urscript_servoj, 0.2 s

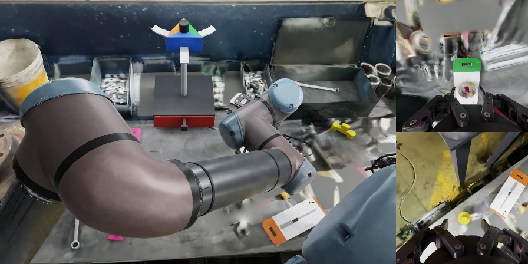R joints 40 -98 140 -131 -90 -17, 311 -478 61, 0 1 -100, 54 84 0, 87. L joints 34 -47 80 -128 -72 -71, 593 -191 25, 32 10 -94, -28 96 0, 63. Camera 5 3 847, 59 -4 -81, -3 -100 3
servoj([0.6906, -1.7187, 2.4444, -2.2836, -1.5719, -0.2971]) # right
rq_move(1) # right
servoj([0.5873, -0.8197, 1.3931, -2.2416, -1.2481, -1.2430]) # left
rq_move(70) # left

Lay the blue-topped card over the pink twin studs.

rq_move(0) # right
servoj([0.5860, -0.8340, 1.3818, -2.2119, -1.2449, -1.2437]) # left
